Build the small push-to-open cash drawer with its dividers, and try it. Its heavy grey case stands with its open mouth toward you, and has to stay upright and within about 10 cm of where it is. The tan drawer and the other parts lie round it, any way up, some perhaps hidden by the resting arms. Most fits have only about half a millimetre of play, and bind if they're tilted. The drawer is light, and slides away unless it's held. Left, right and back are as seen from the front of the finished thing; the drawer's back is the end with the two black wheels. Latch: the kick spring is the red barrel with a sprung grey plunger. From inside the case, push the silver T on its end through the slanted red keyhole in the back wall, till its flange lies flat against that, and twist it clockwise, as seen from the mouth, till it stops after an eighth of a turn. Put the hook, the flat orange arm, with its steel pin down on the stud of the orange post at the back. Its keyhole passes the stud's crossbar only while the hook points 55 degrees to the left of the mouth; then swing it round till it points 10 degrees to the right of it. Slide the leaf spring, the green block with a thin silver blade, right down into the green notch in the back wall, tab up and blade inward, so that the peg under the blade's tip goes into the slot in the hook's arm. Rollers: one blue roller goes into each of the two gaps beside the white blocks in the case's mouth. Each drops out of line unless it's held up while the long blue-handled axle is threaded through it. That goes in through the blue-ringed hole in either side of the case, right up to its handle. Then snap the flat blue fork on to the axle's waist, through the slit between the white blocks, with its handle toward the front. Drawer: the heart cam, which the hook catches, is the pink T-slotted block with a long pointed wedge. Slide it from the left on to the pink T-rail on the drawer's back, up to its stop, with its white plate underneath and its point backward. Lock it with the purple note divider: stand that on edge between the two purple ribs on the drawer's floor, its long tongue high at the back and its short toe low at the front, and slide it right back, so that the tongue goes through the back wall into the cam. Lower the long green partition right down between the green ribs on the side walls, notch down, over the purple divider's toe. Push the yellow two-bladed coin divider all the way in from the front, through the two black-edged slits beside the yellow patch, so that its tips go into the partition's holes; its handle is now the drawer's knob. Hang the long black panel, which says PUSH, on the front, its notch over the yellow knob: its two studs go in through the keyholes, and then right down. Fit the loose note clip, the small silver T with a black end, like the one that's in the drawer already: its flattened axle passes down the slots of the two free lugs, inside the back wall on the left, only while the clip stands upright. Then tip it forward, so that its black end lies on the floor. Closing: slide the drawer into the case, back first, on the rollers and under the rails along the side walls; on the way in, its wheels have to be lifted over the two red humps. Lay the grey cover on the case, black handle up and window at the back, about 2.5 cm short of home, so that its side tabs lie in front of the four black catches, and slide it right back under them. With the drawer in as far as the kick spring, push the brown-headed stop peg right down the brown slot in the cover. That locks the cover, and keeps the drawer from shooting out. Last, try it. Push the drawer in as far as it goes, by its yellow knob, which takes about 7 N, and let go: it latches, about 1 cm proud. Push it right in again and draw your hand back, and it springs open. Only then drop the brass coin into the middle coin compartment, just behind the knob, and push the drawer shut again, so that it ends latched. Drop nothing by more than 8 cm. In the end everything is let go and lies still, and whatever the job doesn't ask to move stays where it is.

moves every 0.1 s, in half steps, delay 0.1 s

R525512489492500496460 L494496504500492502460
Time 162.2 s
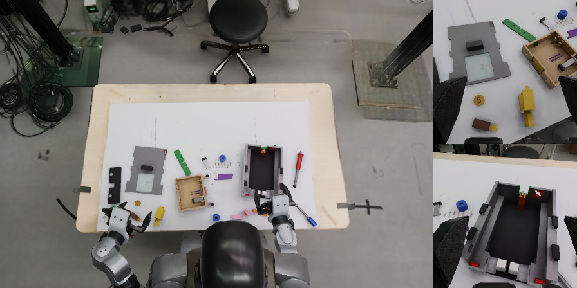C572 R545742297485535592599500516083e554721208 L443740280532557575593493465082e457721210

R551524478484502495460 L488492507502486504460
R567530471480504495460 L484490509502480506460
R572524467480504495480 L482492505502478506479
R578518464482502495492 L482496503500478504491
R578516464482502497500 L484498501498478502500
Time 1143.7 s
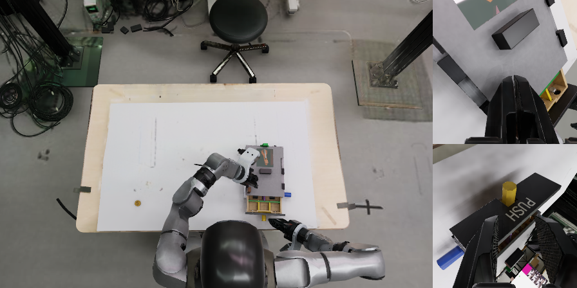C572 R550763271435562544430429495030e592690243 L540760305561580496566447447000e483708279

R503510476492500498500 L502494506
R503508476492500500500 L502494506
R503508476492500500500 L502494506
R503508476492500500500 L502494506
R503510476492500498500 L502496504
R503510478492500498500
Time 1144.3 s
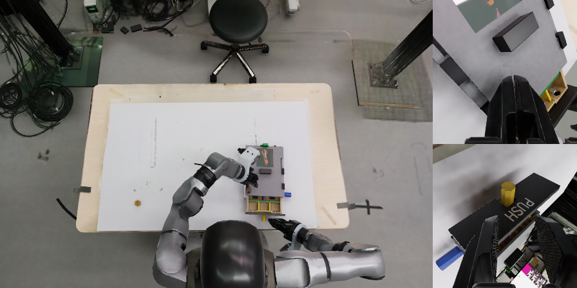C572 R550763271434562544430429495030e592690243 L540759306561580497566447447000e483708279

R503508482494500498500
R503506486
R501506486
R501506486
R501506486
R501506486
R501506486
R501504488
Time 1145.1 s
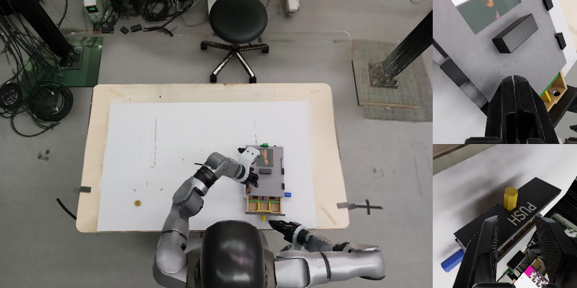C572 R550764270435563543430429496030e592690243 L540759306561579497566447447000e483708280

R502504490
R502504490
R502504490
R502504490
R502504490
R502504492
R500502492
R500502492
R500502492
R500502492
R500502492
R500502494
R500502494
R500502494
R500502494
R500502494
R500502494
hold
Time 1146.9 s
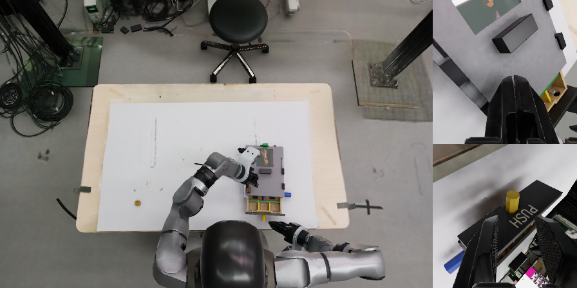C572 R550764269435563542429429497030e592690243 L540759306561579497566447447000e483708280

hold
hold
hold
L502508498498500498500
L504518496496500498500
L502518496
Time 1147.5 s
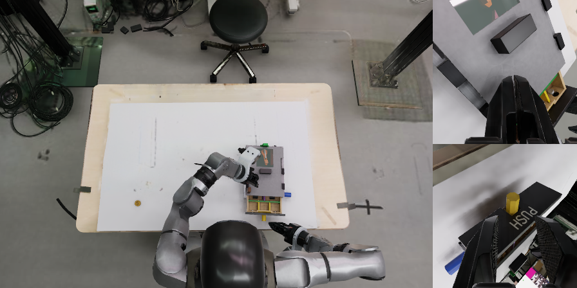C572 R550764268435563542429429497030e592690243 L541760305562579496566446448000e484708279

L496518498
L496516498
L494516498
L490518496
L490516494
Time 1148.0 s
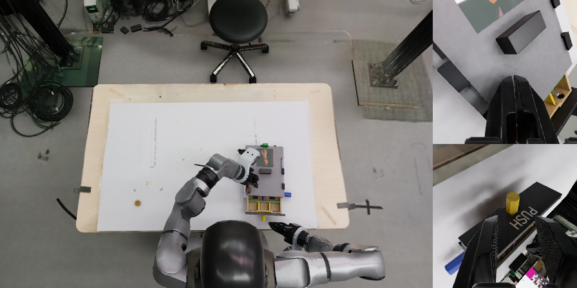C572 R550764268435563542429429497030e592690243 L541762305562578496566445448000e485708279

L490516494
L486520493
L486520493
L488518493
L488518493498500506500
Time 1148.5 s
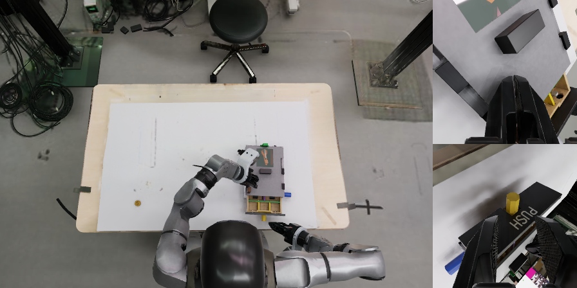C572 R550764268435563542429429497030e592690243 L541762305564577496564444447000e484709279

L488518493496500506500
L488518493496500506500
L486520493496500506500
L486518493498500508500
L486518495498500508500
L486518493498500508500
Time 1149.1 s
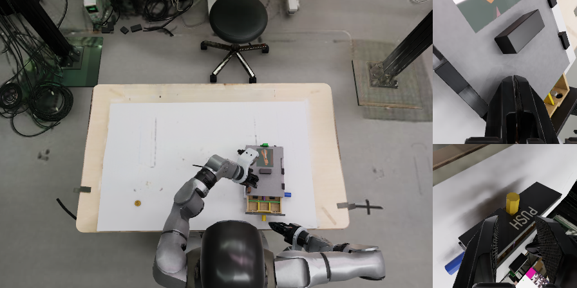C572 R550764268435563542429429497030e592690243 L541762305565576495563443447000e484709279

L486518493498498508500
L488518493498500506500
L488518493496500506500
L486520493496498506500
L486520493496498508500
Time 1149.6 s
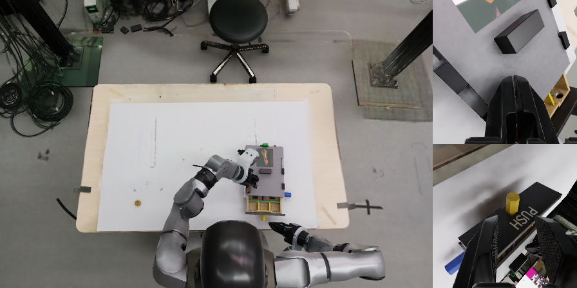C572 R550764268435563542429429497030e592690243 L541762305565576496563443447000e484709279

L488518493498500508500
L486520493496498508500
L486518493496498508500
R488510507 L486518493496498508500
R480518511 L486520493496500508500
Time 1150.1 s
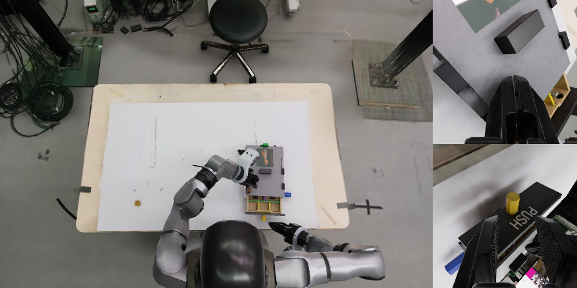C572 R550764268435563542430429498030e592690243 L541762305564576496563444447000e484709279

R485518513 L486520493496500506500
R491516512 L484520493496500508500
R489514513 L486518493498500508500
R487514513 L486518493498500508500
R492508510 L486518493498500508500
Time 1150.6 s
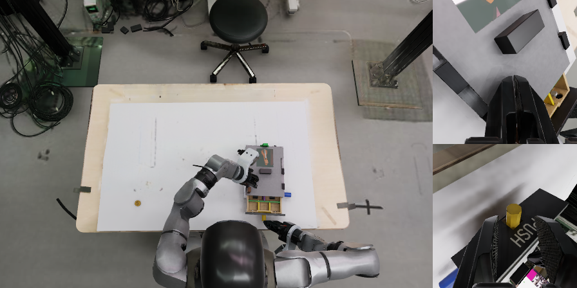C572 R546768270435563542430429498030e591695244 L541762305565576496563443447000e484709279

R492508510 L488518493496498506500
R492508510 L488518493496498506500
R490506510 L486518493496498506500
R492506510 L486518493496500506500
R491506512 L486520493496500508500
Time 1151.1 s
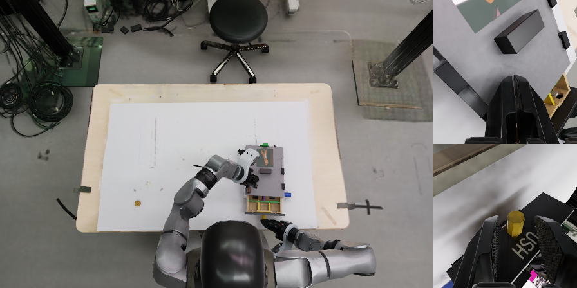C572 R545770271435564542430429498030e590698244 L541762305564576496563444447000e484709279

R494504510 L486520493496500508500
R498502508 L484520493498498508500
R500498506 L484518493498498508500
R498498506 L486518493498500508500
R498498506 L486520493496500508500
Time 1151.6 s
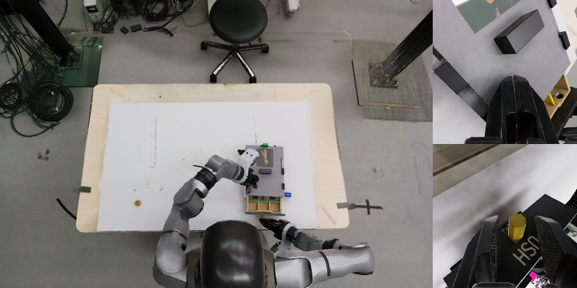C572 R544771272435564541429429498030e590699245 L541762305564576496563444447000e484709279

R498498506 L486520493496500508500
R498498506 L486518493496500508500
R498498506 L486518493496498508500
R498496506 L486518493498498508500
R498496506 L486518493498500508500
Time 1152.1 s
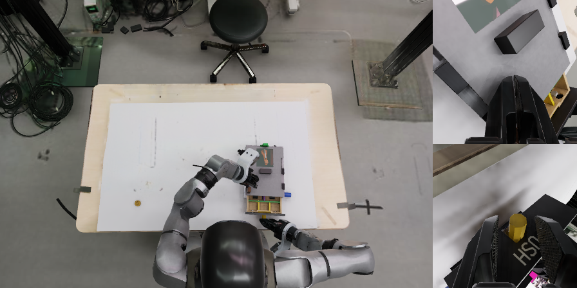C572 R544771272435564541429429498030e590699245 L541762305564577496564444447000e484709279

R498498506 L486520493496500506500
R498498506 L486520493496500506500
R498496506 L486518493496500506500
R498496506 L486518493498500508500
R498498506 L486518493498500508500
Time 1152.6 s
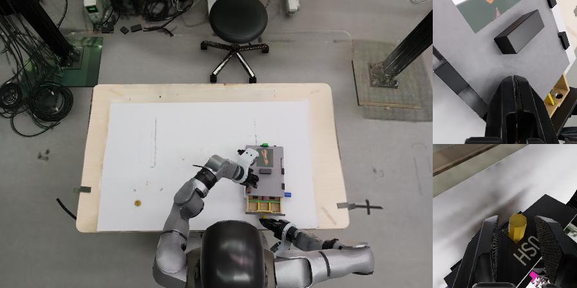C572 R544771272435564541429429498030e590699245 L541762305565576496563443447000e484709279

R496496508504502502500 L486518493496500508500
R496496510 L486518493496498506500
R498496510 L486520493496498508500
R498496506 L486518493498500508500
R498496506 L486520493496498508500
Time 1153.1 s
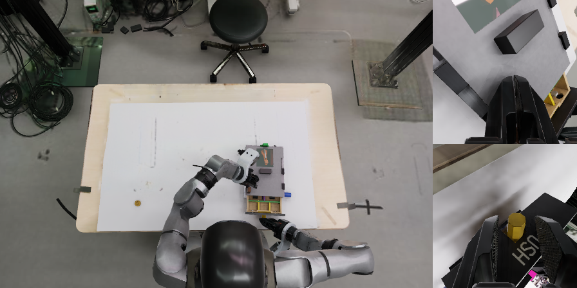C572 R544771272435563543430429498030e590699245 L541762305565576496563443447000e484709279

R498496506 L488518493496500508500
R498496506 L486518493496498508500
R498496506 L484520493496498508500
R498496506 L488518493498500506500
R498498504 L486518493496500506500
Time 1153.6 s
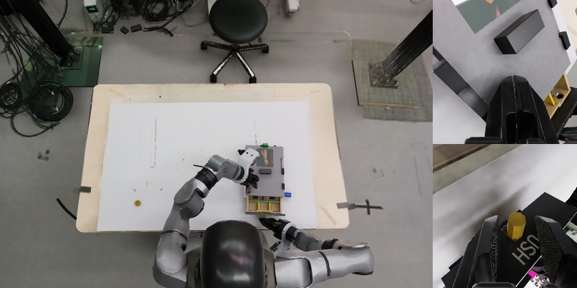C572 R544771272435563543430429498030e590699245 L541762305564577496564444447000e484709279

R498498504 L486518493496500506500
R498498504 L486520493496498506500
R498498504 L486518493496500508500
R498498504 L486518493496500508500
R498498502 L486520493496498508500
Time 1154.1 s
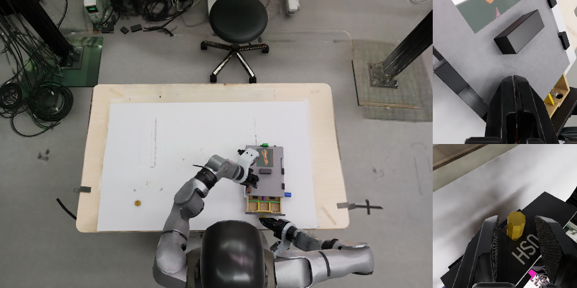C572 R544771273435563543430429498030e590699245 L541762305565576495563443447000e484709279

L486518493498500508500
L486518493498500508500
L486518493498500506500
L486518493496498506500
R500498502500500500469 L486518493496498506500
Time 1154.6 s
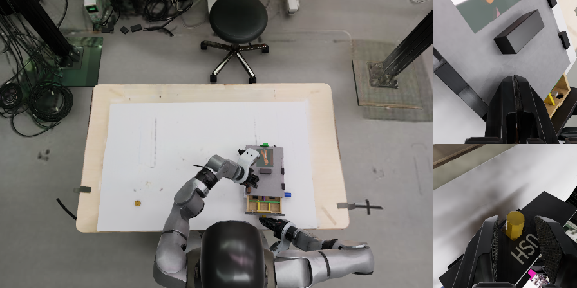C572 R543771273435563543430429497030e590699245 L541762305564576496563444447000e484709279

R500500502500500500469 L486518493496498506500
R500500502500500500483 L486518493496500506500
R500500502500500500487 L486520493496500508500
R500500502500500500487 L486520493496500508500
R500500500500500500487 L484520493498498508500
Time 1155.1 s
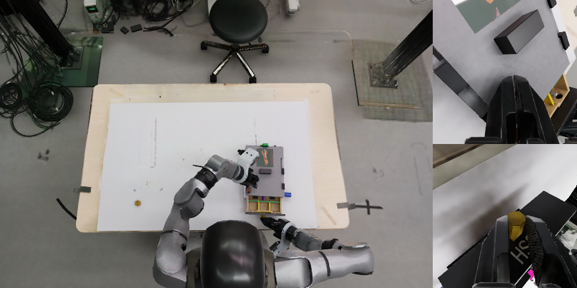C572 R543771273435563543430429497014e590699245 L541762305565576495563443447000e484709279

L484518493498498508500
L486518493498500508500
L486520493496500508500
L486518493496500506500
L486518493496498508500
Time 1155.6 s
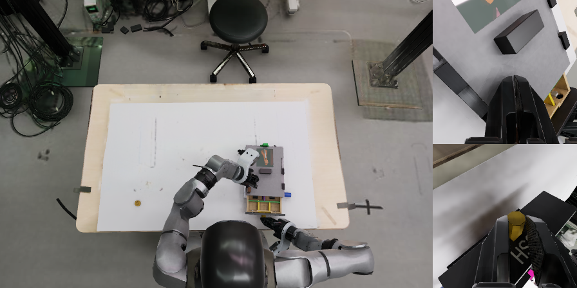C572 R543771273435563543430429497014e590699245 L541762305565576496563443447000e484709279

L486518493496500508500
L486518493496500508500
L486518493496500506500
L486518493496500506500
L486518493498500508500
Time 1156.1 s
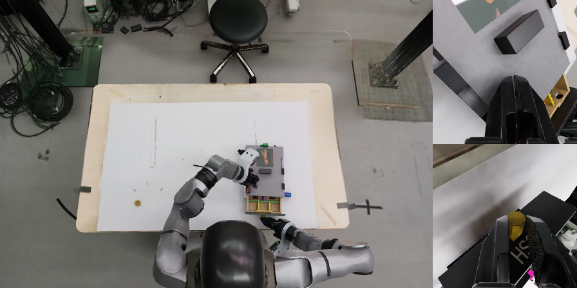C572 R543771273435563543430429497014e590699245 L541762305565576496563443447000e484709279

L486518493498498508500
L486518493498500508500
L486518493496498506500
L486520493496498506500
L486518493496498506500
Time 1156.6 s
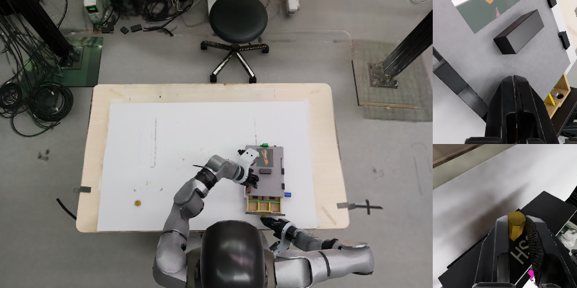C572 R543771273435563543430429497014e590699245 L541762305564576496563444447000e484709279

R500494500496500500490 L486520493496498508500
R500490500492500500490 L486520493496498508500
R498488500490498500490 L486520493496498508500
R500490502490500500490 L486518493496500508500
R500492510494500500490 L484520493496500508500
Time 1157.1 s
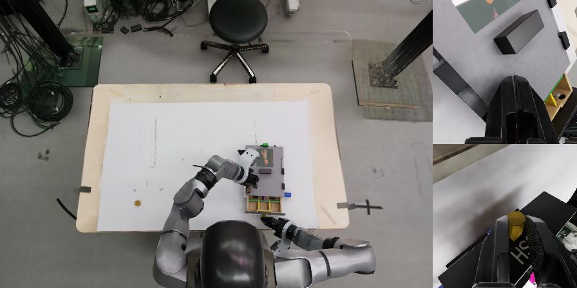C572 R543770273435564540429429499014e590697246 L541762305565576496563444447000e484709279

R501494518 L484520493496498508500
R501496528 L486518493496500506500
R504496536 L486518493496500506500
R504496542 L486518493496498506500
R504496544 L486518493496498508500
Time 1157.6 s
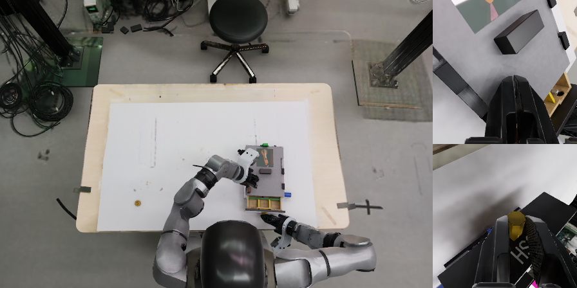C572 R544769275435566537429429502013e590696248 L541762305565576496563443447000e484709279

R504496546 L486518493496500508500
R504496546 L486520493496500508500
R504496544 L486520493496500508500
R504494542 L486518493498500508500
R504492540 L484518493498498508500
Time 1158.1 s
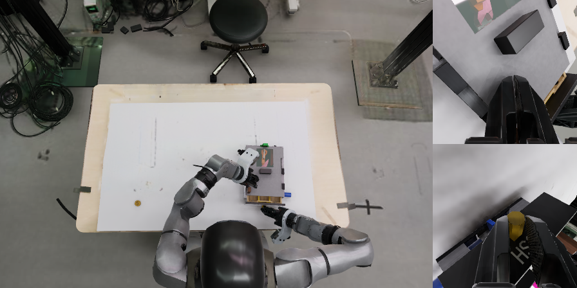C572 R544770281434566536429429502013e589697250 L541762305565576495563443447000e484709279

R504492538506504500490 L486518493498500508500
R504492538506504500490 L486518493496498506500
R504492540506504500490 L486520493496498508500
R504492540506504500490 L486518493496500508500
R504492540506502500490 L486518493496500508500
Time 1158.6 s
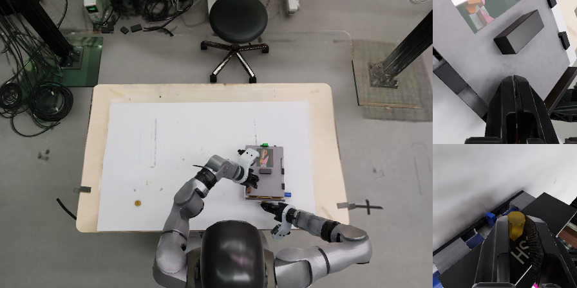C572 R544770285434566536429429502014e589697252 L541762305564576496563444447000e484709279

R504492532506502500490 L486518493496500506500
R503492528506504500490 L486518493496500506500
R503492524506504500490 L486518493496500506500
R503492524506504500490 L486520493496498508500
R503492522506504500490 L486518493498500508500
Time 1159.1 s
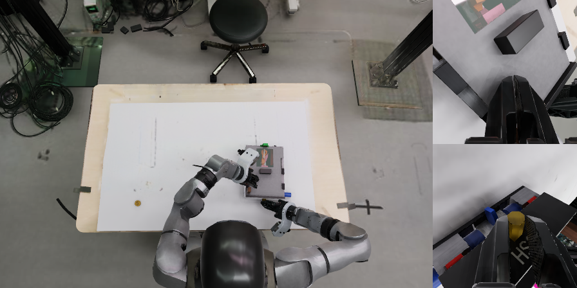C572 R544770286434566536430429502014e588697253 L541762305565576495563443447000e484709279

R503492524506504500490 L486518493498500508500
R503492524506504500490 L486518493498500508500
R503492524506504500490 L486518493496498506500
R503492522506504500490 L486518493496498506500
R503492522506504500490 L486518493496498506500
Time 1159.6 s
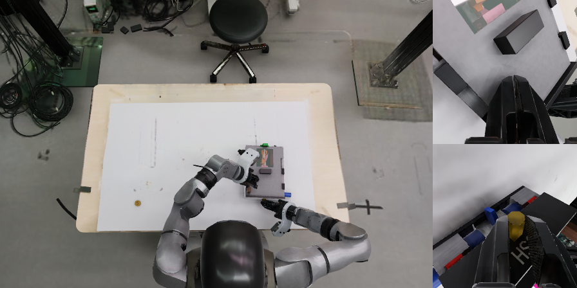C572 R544770286434566535430429502014e588697253 L541762305564576496563444447000e484709279

R501492522508504500490 L486520493496498508500
R503494522508504500490 L486520493496498508500
R503492522508504500490 L484520493496498508500
R502496510506502500517 L486518493496500508500
R500496498506502500517 L486518493496500508500
R500498490506502500513 L484520493496498508500
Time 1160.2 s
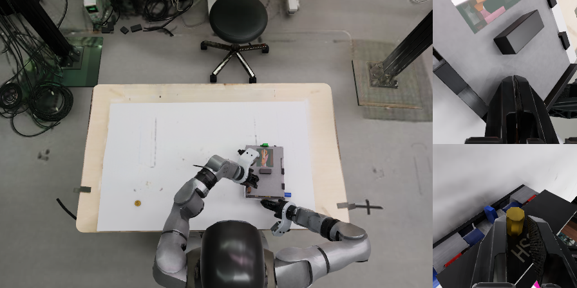C572 R544770286434566536430429503022e588698253 L541762305564576496563444447000e484709279

R502500492 L486518493496500506500
R504500494 L486518493496500506500
R506500490 L486520493496500506500
R503502486 L486518493498500508500
R503504480 L486518493498498508500
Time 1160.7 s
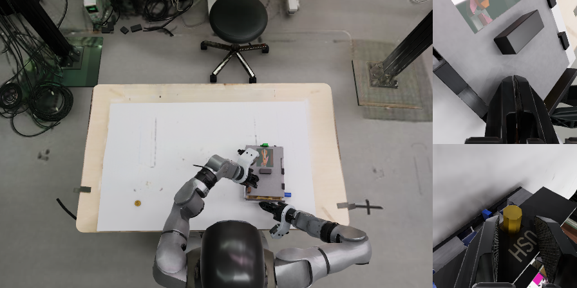C572 R544769285435565539430428502029e589698251 L541762305565576495563443447000e484709279

R501506476 L486518493498500508500
R501504478 L486518493496498506500
R501504484 L486520493496498508500
R503504488 L486518493496498508500
R504504490 L486520493496498508500
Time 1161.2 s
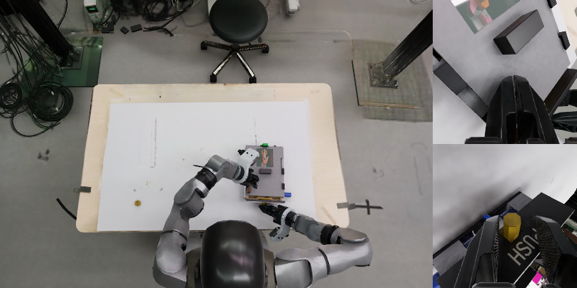C572 R543770283435564540430428501029e589698250 L541762305564576496563444447000e484709279

R504504490 L486520493496500506500
R504504490 L486520493496500506500
R504504490 L486518493496500508500
R504504490 L484518493498500508500
R504504490 L484520493498498508500
